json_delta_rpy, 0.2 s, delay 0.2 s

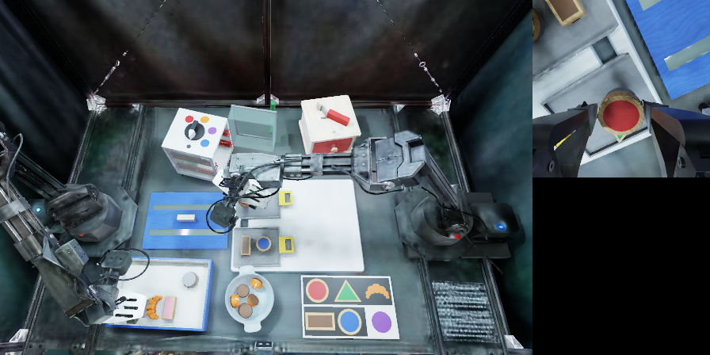R 54 56 65, 1 0 -100, 47 88 0, 37. L -239 323 82, -1 0 -100, 2 100 0, 37. Camera -255 -14 878, 42 1 -91, 1 -100 -1

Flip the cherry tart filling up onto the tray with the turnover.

{"right": {"position": {"x": -1.6, "y": 0.5, "z": -9.2}, "rotation": {"roll": 0.0, "pitch": 0.1, "yaw": 0.1}, "grip": 0.43}, "left": {"position": {"x": 7.7, "y": -8.3, "z": -9.9}, "rotation": {"roll": 0.0, "pitch": -0.3, "yaw": 0.2}, "grip": 0.59}}
